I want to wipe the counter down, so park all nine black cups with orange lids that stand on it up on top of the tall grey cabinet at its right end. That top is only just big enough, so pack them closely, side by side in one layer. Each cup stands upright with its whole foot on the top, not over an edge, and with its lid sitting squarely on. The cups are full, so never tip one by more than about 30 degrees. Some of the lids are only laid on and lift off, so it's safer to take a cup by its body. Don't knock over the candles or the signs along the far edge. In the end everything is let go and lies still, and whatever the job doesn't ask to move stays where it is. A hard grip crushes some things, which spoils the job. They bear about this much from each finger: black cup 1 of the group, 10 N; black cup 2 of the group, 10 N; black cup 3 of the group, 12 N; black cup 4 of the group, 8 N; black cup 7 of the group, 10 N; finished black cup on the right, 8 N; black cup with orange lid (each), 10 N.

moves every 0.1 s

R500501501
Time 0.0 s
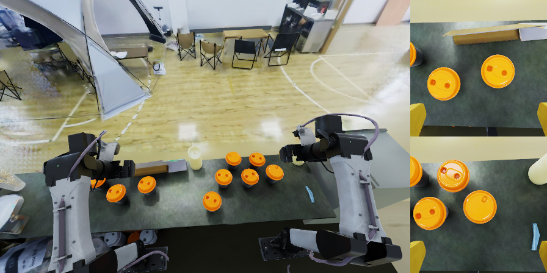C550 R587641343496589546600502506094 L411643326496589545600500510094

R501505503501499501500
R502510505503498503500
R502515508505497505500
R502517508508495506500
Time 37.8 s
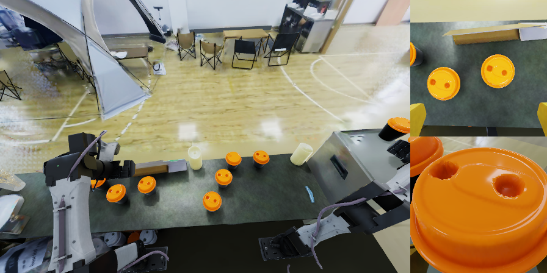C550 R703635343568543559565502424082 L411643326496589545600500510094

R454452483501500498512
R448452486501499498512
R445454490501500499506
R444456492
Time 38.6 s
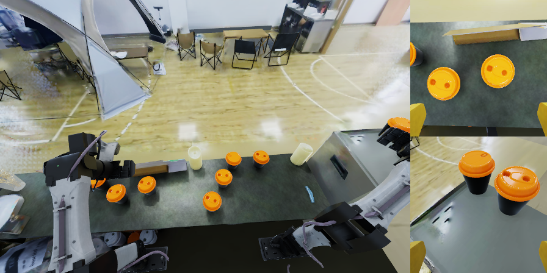C550 R668610336565545561568501427093 L411643326496589545600500510094

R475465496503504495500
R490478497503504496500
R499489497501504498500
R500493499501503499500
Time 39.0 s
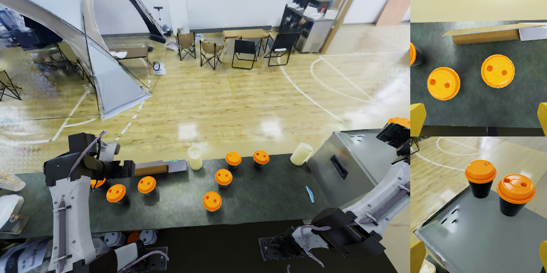C550 R663605334567542561567501425093 L411643326496589545600500510094

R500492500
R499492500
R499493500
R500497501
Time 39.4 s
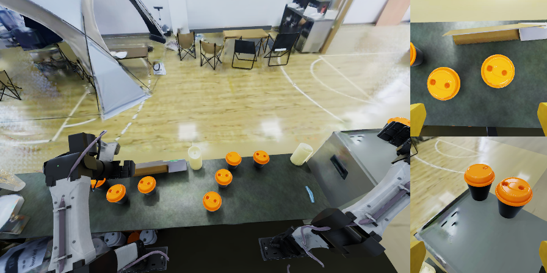C550 R663603334569541560566501424093 L411643326496589545600500510094

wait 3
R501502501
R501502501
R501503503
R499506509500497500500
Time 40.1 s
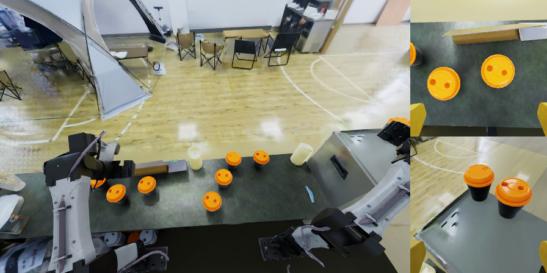C550 R663602335569540560565501424093 L411643326496589545600500510094

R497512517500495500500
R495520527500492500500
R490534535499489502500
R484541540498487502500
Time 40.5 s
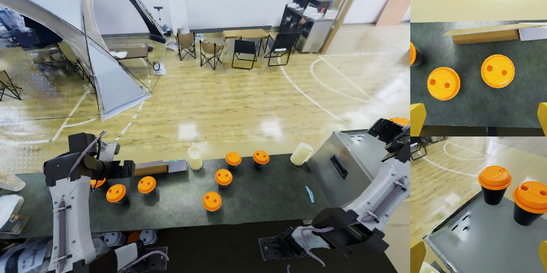C550 R661608344564539566571501430093 L411643326496589545600500510094

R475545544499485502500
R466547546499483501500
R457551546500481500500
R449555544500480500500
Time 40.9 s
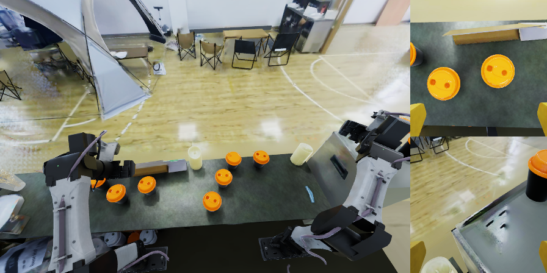C550 R651623361552538576583501444093 L411643326496589545600500510094

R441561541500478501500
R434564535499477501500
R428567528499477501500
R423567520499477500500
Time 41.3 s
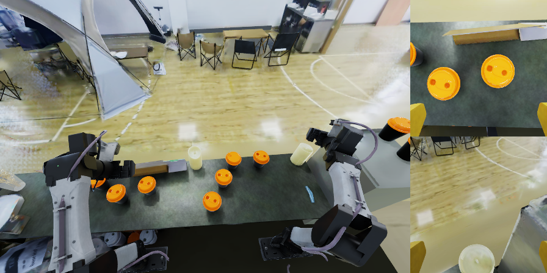C550 R629643374532538587593502464093 L411643326496589545600500510094

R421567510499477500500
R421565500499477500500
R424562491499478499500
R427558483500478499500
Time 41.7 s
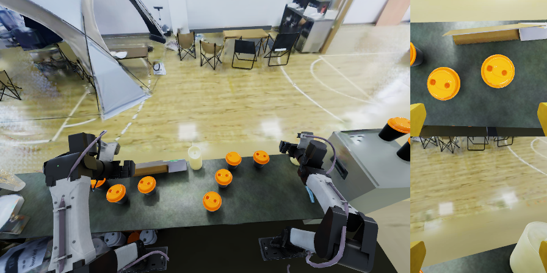C550 R604664376511536592599502487093 L411643326496589545600500510094

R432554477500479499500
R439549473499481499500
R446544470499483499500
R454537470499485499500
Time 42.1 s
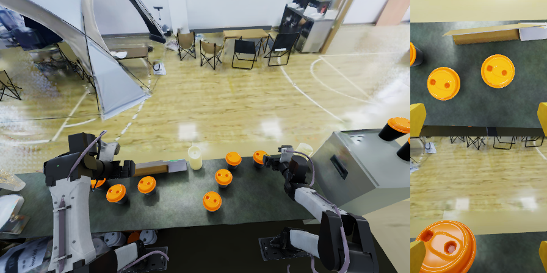C550 R585679368494536593600502506093 L411643326496589545600500510094

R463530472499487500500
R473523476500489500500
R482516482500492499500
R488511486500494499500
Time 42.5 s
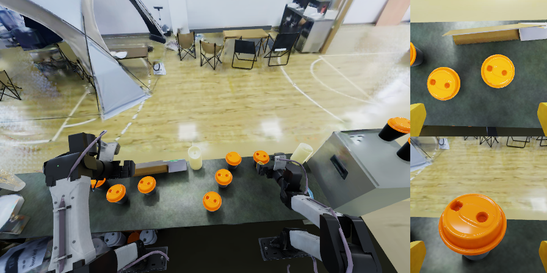C550 R578685363486537592599502514093 L411643326496589545600500510094

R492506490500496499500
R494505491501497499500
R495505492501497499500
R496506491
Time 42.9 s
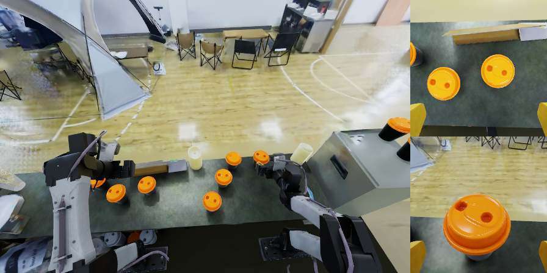C550 R577685362485535592599502515093 L411643326496589545600500510094

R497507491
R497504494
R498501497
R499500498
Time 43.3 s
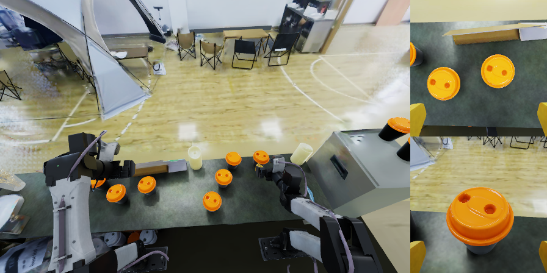C550 R576686361484536592599501517093 L411643326496589545600500510094

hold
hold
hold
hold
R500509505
